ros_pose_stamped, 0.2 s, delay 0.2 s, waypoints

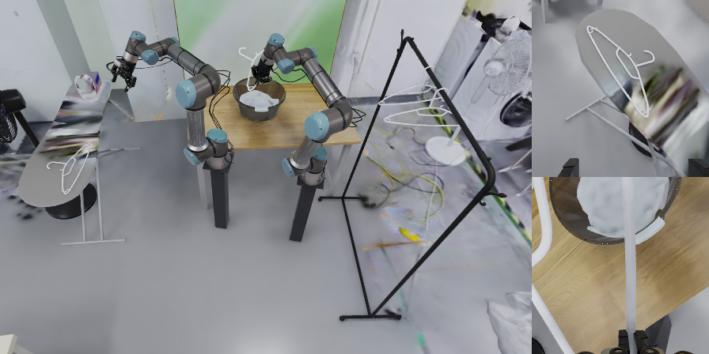R 226 109 455, 15 29 -94, -32 -89 -33, 7. L 76 862 394, -33 41 -85, 37 88 28, 87. Camera -1387 -127 1539, 65 5 -76, 16 -98 7
right_pose: {position: {x: 0.2261, y: 0.1086, z: 0.4549}, orientation: {x: -0.971, y: 0.170, z: -0.048, w: 0.159}}
right_gripper: {position: 0.0071}
left_pose: {position: {x: 0.0762, y: 0.8620, z: 0.3937}, orientation: {x: -0.158, y: -0.949, z: -0.180, w: 0.206}}
left_gripper: {position: 0.0873}

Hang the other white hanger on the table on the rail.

right_pose: {position: {x: 0.1343, y: -0.0012, z: 0.5288}, orientation: {x: -0.915, y: 0.303, z: -0.107, w: 0.245}}
right_gripper: {position: 0.0003}
left_pose: {position: {x: 0.0760, y: 0.8622, z: 0.3939}, orientation: {x: -0.158, y: -0.949, z: -0.180, w: 0.207}}
left_gripper: {position: 0.0874}
